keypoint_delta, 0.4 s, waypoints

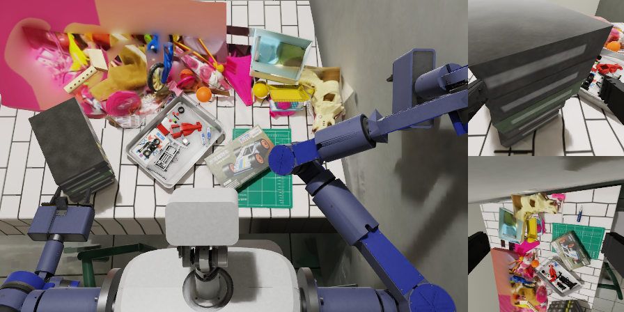R 361 778 373, 3 95 30, -2 30 -95, 82. L -462 1077 220, 2 40 92, 100 -2 -2, 82. Camera 1317, 0 96 29, 100 0 0

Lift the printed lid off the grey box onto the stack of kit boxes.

R493507510492502498520498498 L500502500
